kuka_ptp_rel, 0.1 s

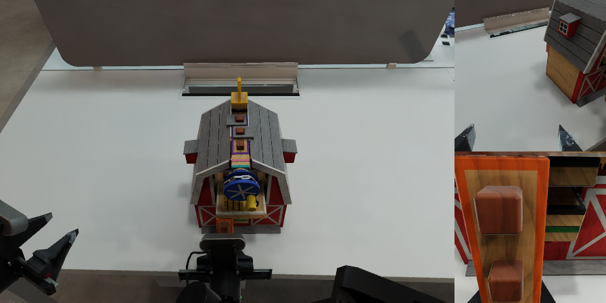R joints 68 118 52 31 64 32, 296 31 52, 96 1 -27, 1 -100 0, 31. L joints 34 39 32 -28 58 30, 245 296 217, 84 -45 -30, -47 -88 0, 59. Camera -1 -1 701, 64 4 -77, 2 -100 -3

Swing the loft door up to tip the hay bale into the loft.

R: PTP_REL {A1 0.37, A2 -1.29, A3 0.16, A4 -1.95, A5 0.26, A6 0.55}
R: GRIP(27.2)
L: GRIP(59.7)
